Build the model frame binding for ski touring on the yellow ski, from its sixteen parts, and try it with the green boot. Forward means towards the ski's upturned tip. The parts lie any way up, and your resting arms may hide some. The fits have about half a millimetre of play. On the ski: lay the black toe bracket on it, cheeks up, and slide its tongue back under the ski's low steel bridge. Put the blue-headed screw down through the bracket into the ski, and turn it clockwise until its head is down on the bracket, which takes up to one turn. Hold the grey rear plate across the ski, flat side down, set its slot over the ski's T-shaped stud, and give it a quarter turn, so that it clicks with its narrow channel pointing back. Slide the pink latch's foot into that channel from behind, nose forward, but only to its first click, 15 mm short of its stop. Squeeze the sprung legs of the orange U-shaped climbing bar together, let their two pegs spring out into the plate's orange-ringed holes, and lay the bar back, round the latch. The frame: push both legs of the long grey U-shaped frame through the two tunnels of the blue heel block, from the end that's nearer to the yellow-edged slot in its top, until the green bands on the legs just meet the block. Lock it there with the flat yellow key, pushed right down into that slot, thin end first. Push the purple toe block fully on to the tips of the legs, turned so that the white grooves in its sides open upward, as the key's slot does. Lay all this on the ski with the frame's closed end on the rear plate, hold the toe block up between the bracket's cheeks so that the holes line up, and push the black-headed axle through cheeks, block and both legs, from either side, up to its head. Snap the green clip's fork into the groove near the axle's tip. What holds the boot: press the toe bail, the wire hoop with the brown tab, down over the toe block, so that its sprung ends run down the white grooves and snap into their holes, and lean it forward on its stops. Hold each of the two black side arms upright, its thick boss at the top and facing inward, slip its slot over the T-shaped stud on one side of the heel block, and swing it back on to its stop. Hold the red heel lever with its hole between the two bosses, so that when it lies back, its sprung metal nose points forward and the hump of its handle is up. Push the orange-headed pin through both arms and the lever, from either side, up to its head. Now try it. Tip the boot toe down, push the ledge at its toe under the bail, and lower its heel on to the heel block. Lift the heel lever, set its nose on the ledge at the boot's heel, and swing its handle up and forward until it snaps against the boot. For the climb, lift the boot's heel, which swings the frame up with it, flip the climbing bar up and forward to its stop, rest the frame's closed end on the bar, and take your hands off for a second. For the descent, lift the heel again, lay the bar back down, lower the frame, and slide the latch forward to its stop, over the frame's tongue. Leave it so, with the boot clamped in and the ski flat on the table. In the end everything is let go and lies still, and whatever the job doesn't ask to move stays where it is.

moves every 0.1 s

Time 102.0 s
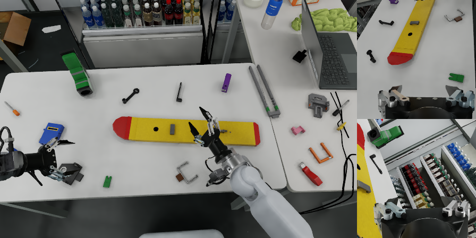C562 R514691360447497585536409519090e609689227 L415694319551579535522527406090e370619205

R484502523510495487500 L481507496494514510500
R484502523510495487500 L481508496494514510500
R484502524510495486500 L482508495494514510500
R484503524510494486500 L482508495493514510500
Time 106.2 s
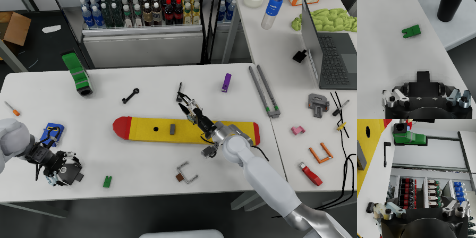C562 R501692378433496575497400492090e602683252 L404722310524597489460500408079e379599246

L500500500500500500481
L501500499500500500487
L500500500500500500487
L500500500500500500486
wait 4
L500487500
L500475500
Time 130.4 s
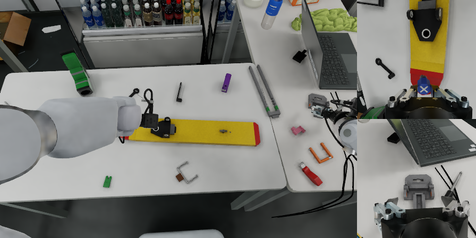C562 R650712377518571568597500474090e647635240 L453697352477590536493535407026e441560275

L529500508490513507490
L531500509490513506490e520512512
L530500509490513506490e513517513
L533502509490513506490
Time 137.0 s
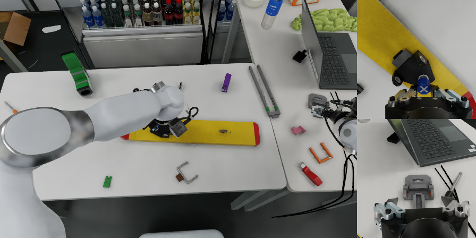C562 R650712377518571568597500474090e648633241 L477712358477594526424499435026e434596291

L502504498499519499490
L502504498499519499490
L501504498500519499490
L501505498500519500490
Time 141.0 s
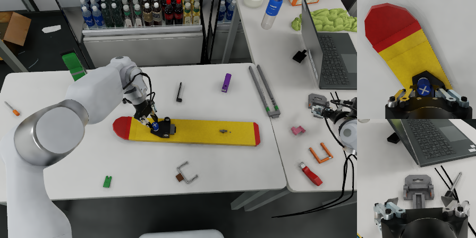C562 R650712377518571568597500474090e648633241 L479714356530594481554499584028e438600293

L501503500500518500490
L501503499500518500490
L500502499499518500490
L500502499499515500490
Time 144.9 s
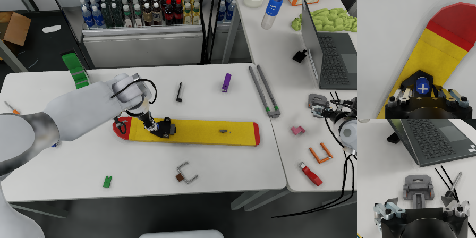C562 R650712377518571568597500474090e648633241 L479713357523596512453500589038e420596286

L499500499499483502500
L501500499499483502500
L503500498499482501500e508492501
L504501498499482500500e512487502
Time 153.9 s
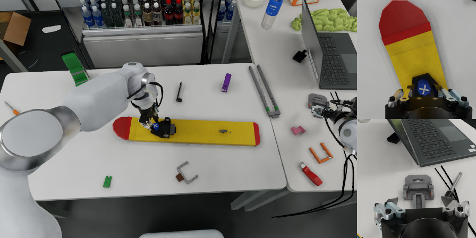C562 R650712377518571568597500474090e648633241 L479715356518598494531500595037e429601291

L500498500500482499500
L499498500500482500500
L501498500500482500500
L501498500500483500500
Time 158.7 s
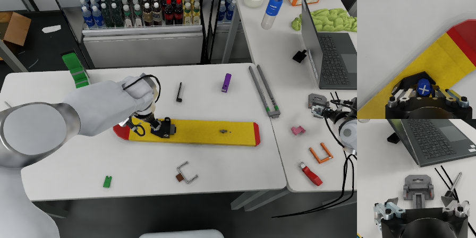C562 R650712377518571568597500474090e648633241 L479715357514598513433500574027e435587289

L499501500500518501490
L499501500500518501490
L499501500500518500490
L499501500500518500490
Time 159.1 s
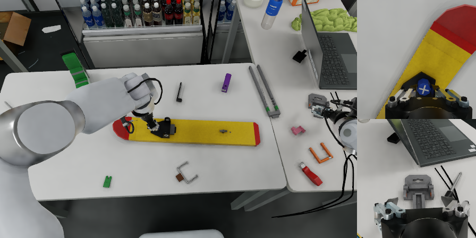C562 R650712377518571568597500474090e648633241 L479716356517598508456500590027e438586289

L499501500500518500490
L499501501500519500490
L499501501500519500490e495509502
L499501501500518501490e493510502
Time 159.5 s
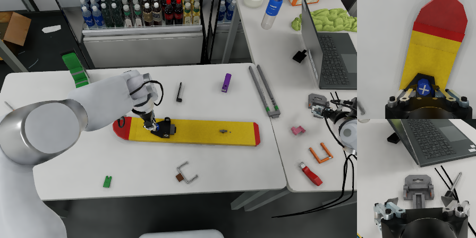C562 R650712377518571568597500474090e648633241 L479716356519598503484500599027e439587290

L500501501500517500490
L500501501500518500490
L500501501500518500490
L500501501500518500490e497509502
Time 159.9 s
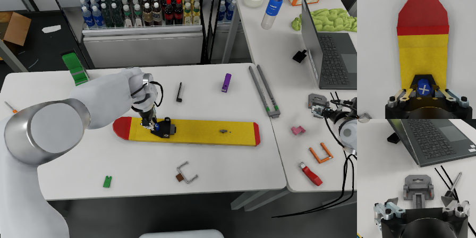C562 R650712377518571568597500474090e648633241 L479716356519598498511500599027e440590291

L499501501500518500490e495511502
L500501500500518499490
L500501500500518500490
L500501500500518500490
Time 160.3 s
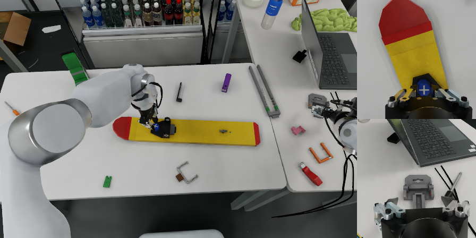C562 R650712377518571568597500474090e648633241 L479716356518598494534500594026e439592292

L500501501500519500490e499510503
L500501501500518500490e498512502
L501501500500517500490
L501501500500515500490
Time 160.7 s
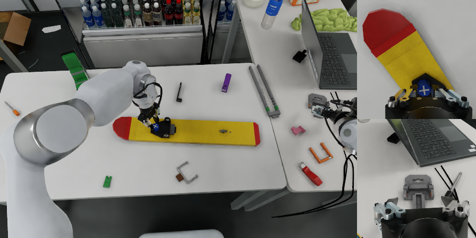C562 R650712377518571568597500474090e648633241 L478716356515598489560500580027e440596292

L501501500500512500490
L501501500500506500490e496508501
Le495507501
L502501499
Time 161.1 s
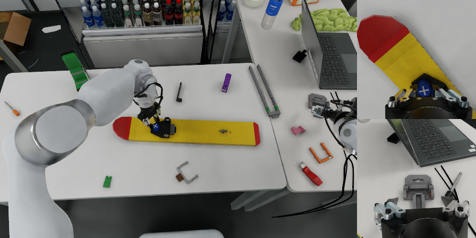C562 R650712377518571568597500474090e648633241 L478716356514598488567500574027e439597293

hold
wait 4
L501501500500504500490
L500500500500509500490
L500500501500513500490
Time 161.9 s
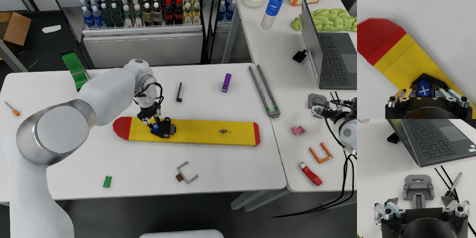C562 R650712377518571568597500474090e648633241 L478716356514598486573500569028e439598293

L500500501500515501490e496511501
L499500501501513501490e493513501
L501500500500510499490
L500500500500505500490
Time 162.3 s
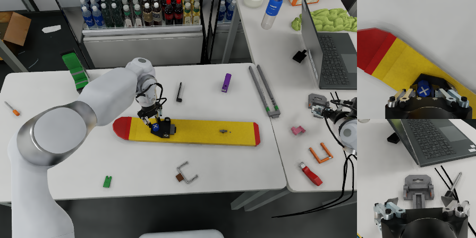C562 R650712377518571568597500474090e648633241 L478716356511598485583499556028e438601293

hold
hold
hold
L500500501500505500490
L500500501500509500490
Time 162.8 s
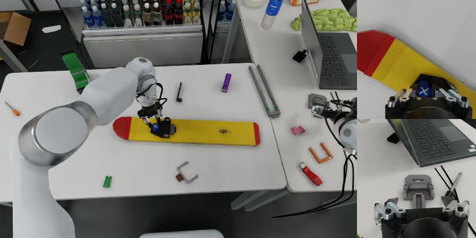C562 R650712377518571568597500474090e648633241 L478716356510598484585499553027e439602293

L500500501500512500490
L500500500500514500490e499508501
L500500500500513501490e483526499
L501500500500510500490
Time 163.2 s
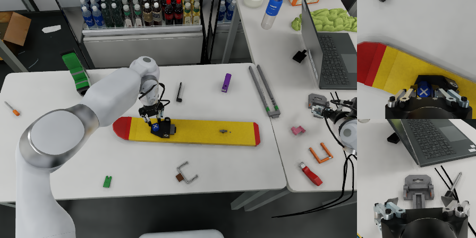C562 R650712377518571568597500474090e648633241 L478716357506598483593501536026e437607294

L503500499500505498490
L503500498
hold
hold
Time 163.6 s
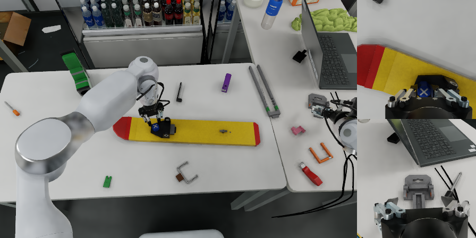C562 R650712377518571568597500474090e648633241 L478716357507598483595499533026e431617293

hold
L500500499499500500514
L500500499499500500513
L500500500500500500510
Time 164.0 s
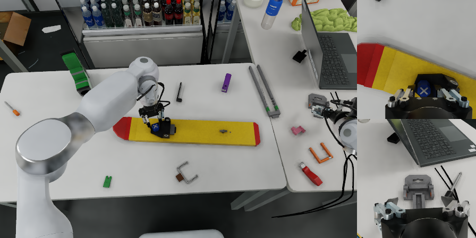C562 R650712377518571568597500474090e648633241 L478716356507598482595499532036e431617292

L499499502
L499499502
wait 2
L499499501502496501500
L499498501504492502500
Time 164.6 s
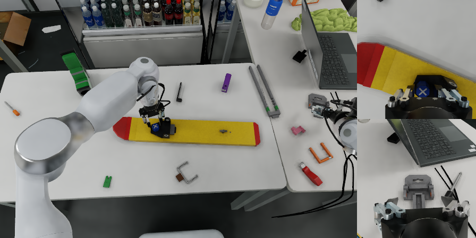C562 R650712377518571568597500474090e648633241 L478716357507599485593499537037e431615292

L499497500506488503500
L499497500507485503500e495472497
L499498498507485504500e499471498
L496498498507484506500
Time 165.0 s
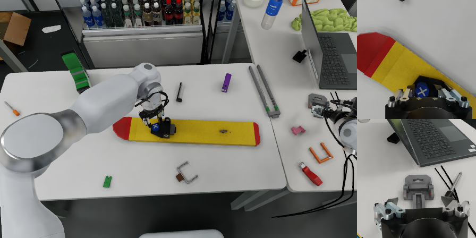C562 R650712377518571568597500474090e648633241 L478715357504600496582499558037e429606291

L500499496506484506500
L501499497506484505500e512477500
L501500498506484505500e519475501
L496500500505484508500
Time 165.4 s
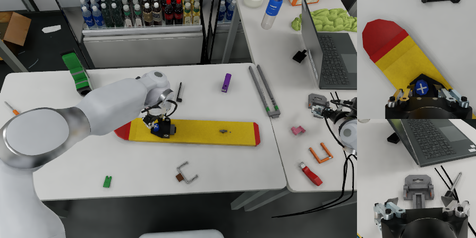C562 R650712377518571568597500474090e648633241 L478715357495600505564499576037e433599292

L498502499504484508500
L500502499504484507500
L501502498504487505500e519494502
L500502499503490505500e517494502
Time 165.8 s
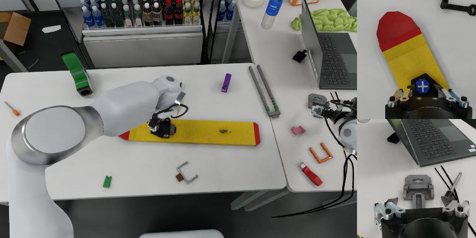C562 R650712377518571568597500474090e648633241 L479716356485599508547500589037e439598293

L497499501502495504500
hold
hold
hold
hold
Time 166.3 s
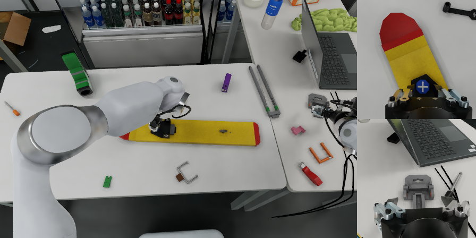C562 R650712377518571568597500474090e648633241 L479716356483598508544500590037e442597293

L500500501500500500473
L500500500500500500473
L500500500500500500482
L502500502500500500486
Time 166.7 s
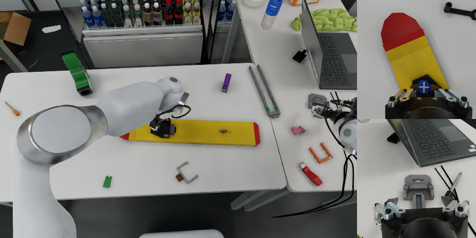C562 R650712377518571568597500474090e648633241 L478716356483598508544501590026e442597293

L501500501500500500486
L501500501501500500486
L501500501501505500490
L501500501500509500490
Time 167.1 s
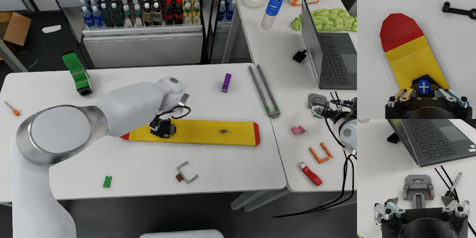C562 R650712377518571568597500474090e648633241 L478716356483598509547501588026e441597293

L501500501500513500490
L501500501501516500490
L501500500500518500490
L500500499500518500490e503484497
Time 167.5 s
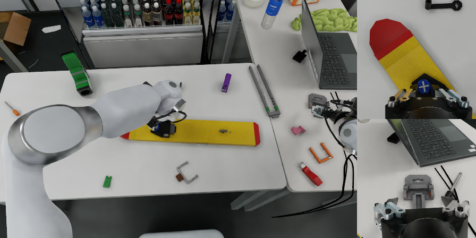C562 R650712377518571568597500474090e648633241 L479716356486598512566500575028e440594292

L500500500500517500490e506482496
L499500500500518501490
L499500500501514501490
L499500499500511500490
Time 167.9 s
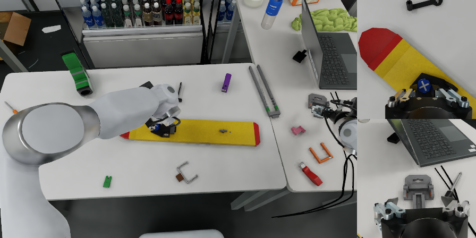C562 R650712377518571568597500474090e648633241 L479716356489598516581500558028e441589291

L500500499500506500490e507491498
Le509492499
hold
hold
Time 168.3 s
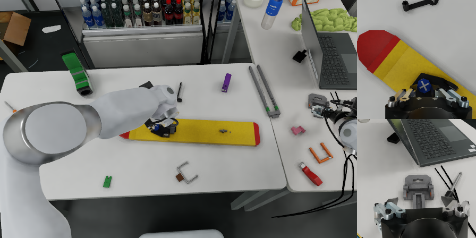C562 R650712377518571568597500474090e648633241 L479716356490598516583499556027e442587291

hold
L499499500500500501514
L499499500500500500512
L500500500500500500508
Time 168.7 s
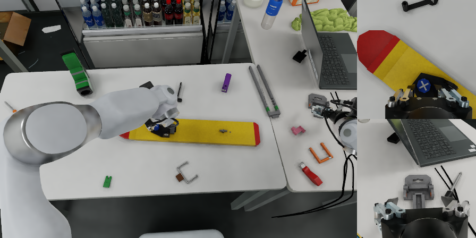C562 R650712377518571568597500474090e648633241 L479716356489598516583500556037e442587291

hold
hold
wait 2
L500499500498496499500
L500499500497493498500
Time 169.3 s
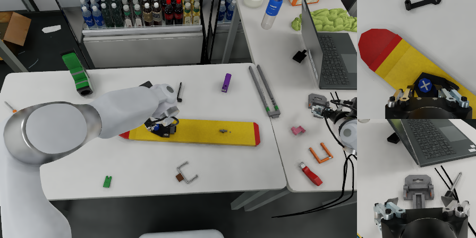C562 R650712377518571568597500474090e648633241 L478716356489598514581500559037e442588291

L501499502496489496500
L501499501495486495500
L499498503496485495500
L500498503496485495500
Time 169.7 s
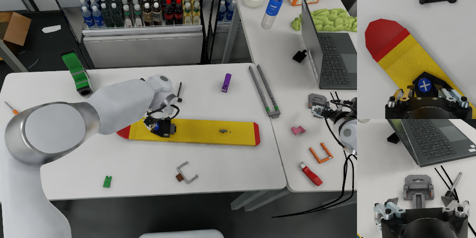C562 R650712377518571568597500474090e648633241 L479715356494600506568500573037e440591291

L500500502495485494500
L500500502495485494500
L499500502496484494500
L500500502497484494500e483515500
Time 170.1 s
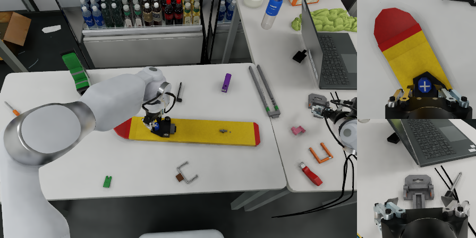C562 R650712377518571568597500474090e648633241 L479715356502600499550500587037e437595292

L499501502497485493500e481516499
L501502501497485492500
L501502501497485493500
L501502500497485493500
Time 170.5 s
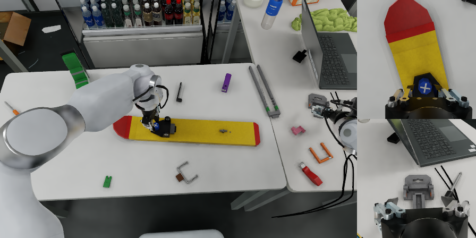C562 R650712377518571568597500474090e648633241 L479715356513599496529500596037e431600291

L500502501498488494500
L499502501499491495500
L500501500500495497500
hold
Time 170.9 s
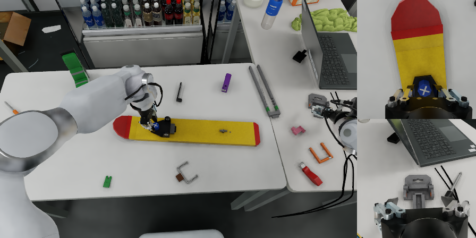C562 R650712377518571568597500474090e648633241 L479716356519598497519500598037e427601290

L502500499
hold
hold
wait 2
L500500500500500500473
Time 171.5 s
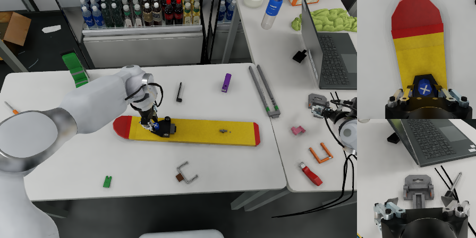C562 R650712377518571568597500474090e648633241 L479716356519598497519499598033e427601290

L499500500500500500473
L499500500500500500483
L499500499500500501485
L499500499500500501485
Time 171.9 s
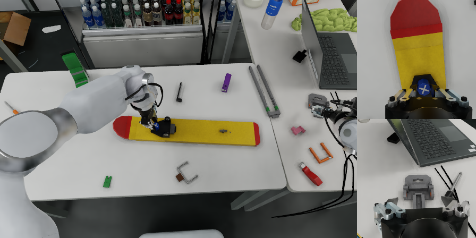C562 R650712377518571568597500474090e648633241 L479716357519598497518499598028e427601290

L499500499500500500485
L499500499500504500490
L500501500500509500490
L500501500499513500490
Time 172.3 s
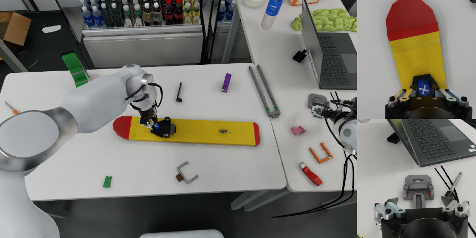C562 R650712377518571568597500474090e648633241 L479716356519598495527499596028e428601290

L500500500500515501490
L500500500500517501490
L500501500500518500490
L500501501500516500490
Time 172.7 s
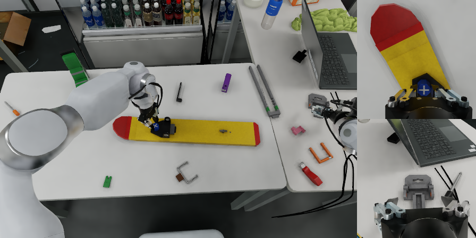C562 R650712377518571568597500474090e648633241 L478716356517598491550500587026e431602291

L501501501500516500490
L501501500500514500490
L501501500500511500490
L501501500500506500490
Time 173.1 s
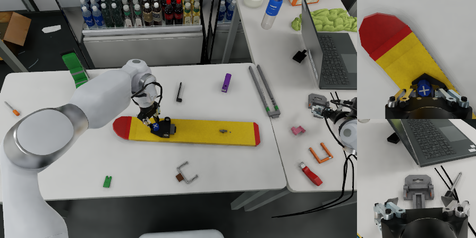C562 R650712377518571568597500474090e648633241 L478716356515598488565500576027e433603292

hold
hold
hold
hold
L501501500500500500514
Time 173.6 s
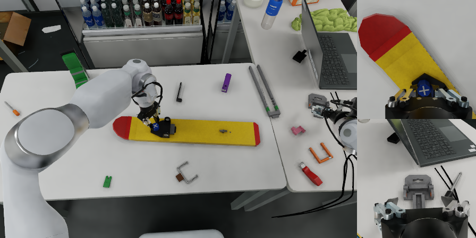C562 R650712377518571568597500474090e648633241 L478716356514598488565500576028e433603292

L501500500500500500512
L501500500500500500509
hold
hold
